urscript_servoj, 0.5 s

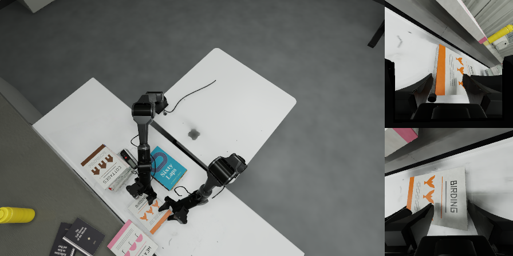R joints 41 127 -90 -15 24 57, 429 50 30, 49 31 -82, 2 -94 -34, 75. L joints -9 111 -37 27 -43 -54, 415 181 36, 77 -39 -50, -5 -82 58, 64. Camera 338 294 1181, -29 -26 -92, -66 75 0
servoj([0.7098, 2.2079, -1.5752, -0.2600, 0.4114, 0.9946]) # right
rq_move(63) # right
servoj([-0.1543, 1.9420, -0.6529, 0.4795, -0.7498, -0.9409]) # left
rq_move(90) # left

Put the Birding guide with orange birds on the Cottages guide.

servoj([0.7420, 2.1449, -1.4803, -0.2383, 0.3547, 0.9818]) # right
rq_move(64) # right
servoj([-0.2069, 1.8892, -0.5498, 0.3381, -0.8017, -0.8578]) # left
rq_move(93) # left
